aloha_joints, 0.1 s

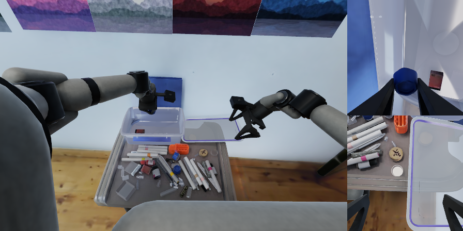R joints -11 56 -14 -117 -2 20 -77, 486 -173 143, 0 55 -83, 100 0 0, 89. L joints -55 30 -65 -75 -7 34 -50, 609 157 115, 25 -4 -97, -97 -5 -25, 28. Torso joints 351. Base. Camera 63 60 629, 71 0 -71, 1 -100 1
[-0.961, 0.517, -1.126, -1.301, -0.128, 0.589, -0.867, 0.31, -0.186, 0.979, -0.251, -2.047, -0.028, 0.356, -1.340, 0.99, 0.351, 0.000, 0.000, 0.000]

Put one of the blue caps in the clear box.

[-0.885, 0.441, -1.095, -1.173, -0.189, 0.524, -0.845, 0.00, -0.186, 0.979, -0.251, -2.047, -0.028, 0.356, -1.340, 0.99, 0.351, 0.000, 0.000, 0.000]
